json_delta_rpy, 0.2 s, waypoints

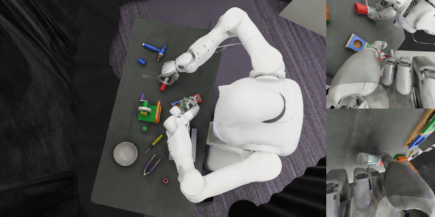R 445 -206 23, 10 33 -94, -96 28 0, 26, tips -50 -72 198, -49 -107 196, -28 -72 101, -7 -73 95, 13 -82 86. L 304 -97 136, 24 -91 -33, -95 -29 11, 18, tips -45 76 193, -45 102 192, -26 75 101, -7 77 96, 12 80 85. Camera 393 244 1402, 3 -20 -98, -99 -14 0

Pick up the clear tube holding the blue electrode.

{"right": {"position": {"x": 0.0, "y": 0.0, "z": -10.0}, "rotation": {"roll": 0.1, "pitch": -0.2, "yaw": 0.7}, "grip": 0.16, "thumb": {"thumb_x": -0.3, "thumb_y": 0.6, "thumb_z": 0.2}, "middle": {"middle_x": 0.0, "middle_y": 0.0, "middle_z": -0.1}}, "left": {"position": {"x": 0.0, "y": 0.2, "z": -0.2}, "rotation": {"roll": 0.0, "pitch": -0.1, "yaw": 0.5}, "grip": 0.21, "thumb": {"thumb_x": 0.3, "thumb_y": 0.8, "thumb_z": -0.4}, "index": {"index_x": 0.4, "index_y": -1.4, "index_z": -0.6}, "middle": {"middle_x": 0.0, "middle_y": -0.1, "middle_z": 0.1}}}
